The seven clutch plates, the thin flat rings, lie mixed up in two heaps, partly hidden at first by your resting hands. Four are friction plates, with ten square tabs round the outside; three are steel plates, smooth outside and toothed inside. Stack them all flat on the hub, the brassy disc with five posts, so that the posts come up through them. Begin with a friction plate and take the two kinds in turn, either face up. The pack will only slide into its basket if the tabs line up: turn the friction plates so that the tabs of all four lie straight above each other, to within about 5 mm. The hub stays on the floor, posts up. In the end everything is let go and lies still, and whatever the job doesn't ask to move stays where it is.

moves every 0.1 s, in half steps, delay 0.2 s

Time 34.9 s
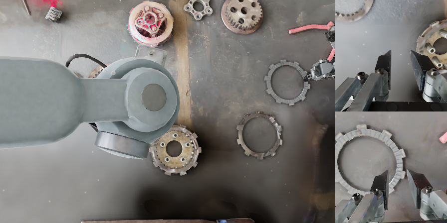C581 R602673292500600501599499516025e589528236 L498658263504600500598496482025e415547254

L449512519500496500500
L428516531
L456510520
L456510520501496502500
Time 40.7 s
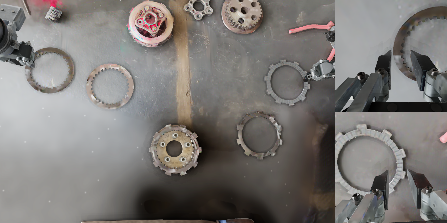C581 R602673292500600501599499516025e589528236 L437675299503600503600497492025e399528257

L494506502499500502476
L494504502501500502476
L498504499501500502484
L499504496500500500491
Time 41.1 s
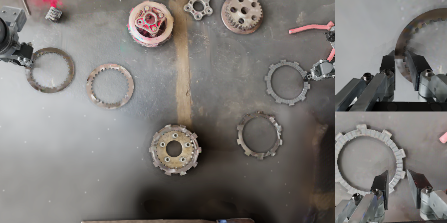C581 R602673292500600501599499516025e589528236 L437676300503600502600497493010e401528258

L499484496500500500491
L499464496500500500491e485466506
L533444475500494500491e479458506
L566436454500490500491
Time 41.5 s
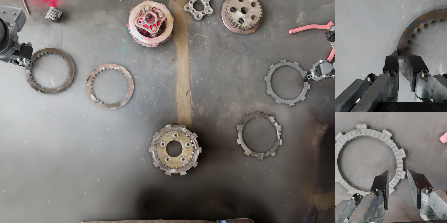C581 R602673292500600501599499516025e589528236 L437673299503600502600497493011e400526258

L596436432497490497491
L599434435499488496491
L593432438499488498491
L593432436499490498491
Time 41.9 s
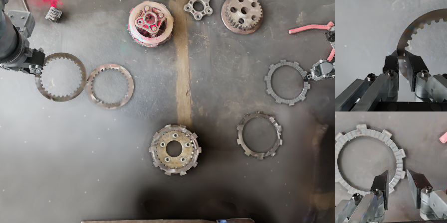C581 R602673292500600501599499516025e589528236 L451661289501600503600499503011e397520259

L583464445499490498491e505518497
L574498452499492496491e516536498
L558516454498492499491
L555516457500492500491
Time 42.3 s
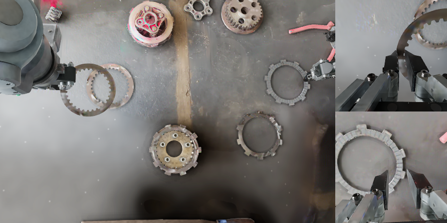C581 R602673292500600501599499516025e589528236 L467654279502600503599498511011e399521259

L559514458500492500491
L555514457498492499491
L555514459499492498491e525546491
L555514459500490500491e526552487
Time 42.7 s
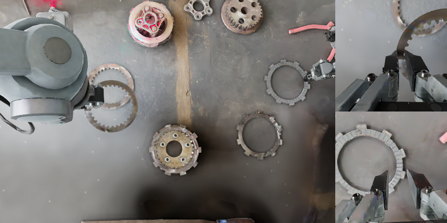C581 R602673292500600501599499516025e589528236 L478657271502600503599498517011e405529260

L556514454498490499491
L557514458499492498491
L556516461500490500491
L553516459498492501491
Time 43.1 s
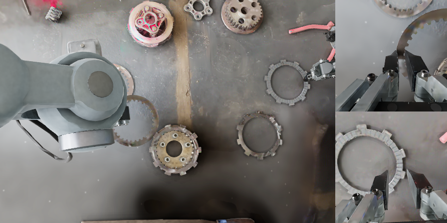C581 R602673292500600501599499516025e589528236 L490660262502600504597497524010e412538258

L552516462498492501491e535546483
L551516464500490500491e534548479
L550514462500490500491
L529508478
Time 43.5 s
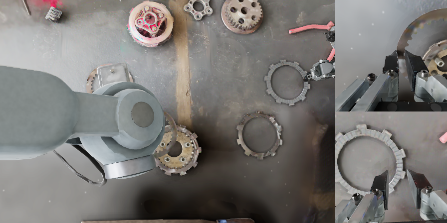C581 R602673292500600501599499516025e589528236 L501663255501600503595498530010e419544257

L523508484500496500491
L521508486
L526508481500496500491
L519506487e513520486
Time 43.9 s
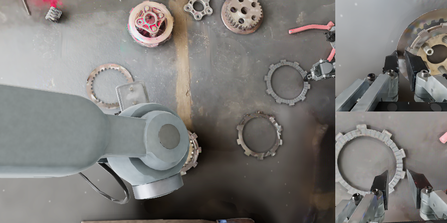C581 R602673292500600501599499516025e589528236 L505664251501600503595498533010e423549255

L513504488500496500491e509518485
L513504488
L512504491
L513504493498498501491
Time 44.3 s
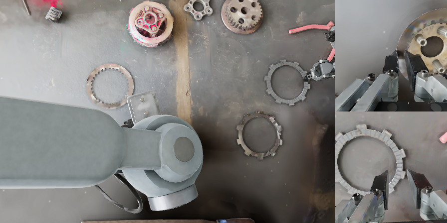C581 R602673292500600501599499516025e589528236 L509665249501600504594497535010e426552254

L511504493
L509502494500496500491
L503502495
hold
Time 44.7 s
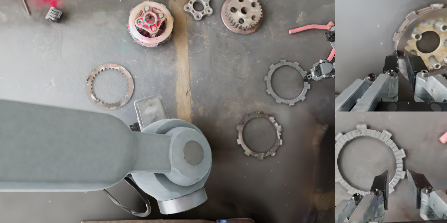C581 R602673292500600501599499516025e589528236 L511666247501600503593498536010e428553253

hold
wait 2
R503510503
R504520507
R505518505
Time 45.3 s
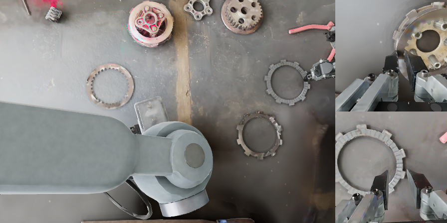C581 R601674293500600501599500516025e588530236 L511666247501600503593498537010e429553253

R507512502 L499508502
R507508502 L499514502
R502510499 L499516502
R499510498 L498516501
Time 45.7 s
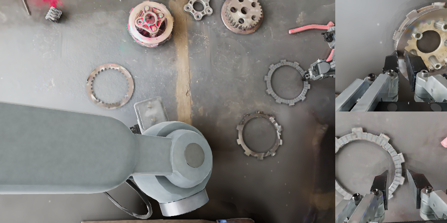C581 R602676293500600501599500516025e585534235 L511667247501600503593498537010e429554253

R502510499 L498516501
R500510500 L496516501
R502508499 L498510501
R502504499 L498506501
